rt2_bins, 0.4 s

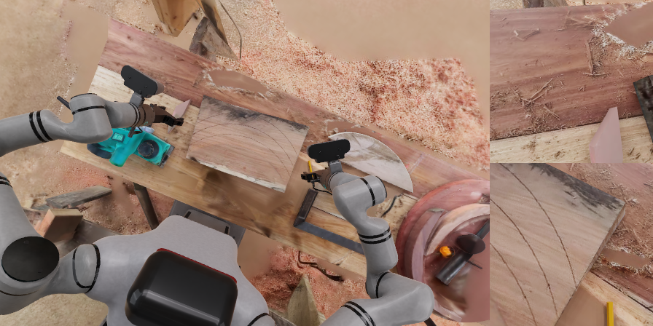R 313 -250 82, 0 0 -100, 57 -82 0, 63. L 300 229 71, 17 -18 -97, -15 -98 15, 63. Camera 322 -4 920, -8 -4 -100, 39 -92 0

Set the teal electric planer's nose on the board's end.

0 128 128 128 128 128 128 0 131 127 146 128 128 128 0
